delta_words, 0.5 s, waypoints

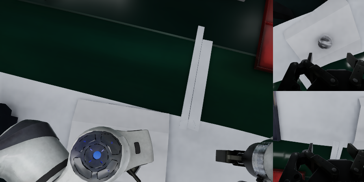R 263 696 -28, 0 100 0, -99 0 11, 88. L -59 707 -12, -1 100 -1, -81 0 59, 88. Camera 898, 0 98 21, 100 0 0

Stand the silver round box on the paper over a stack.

R right 0 L left 3 up 3 near 1 tipaway 1 open 1
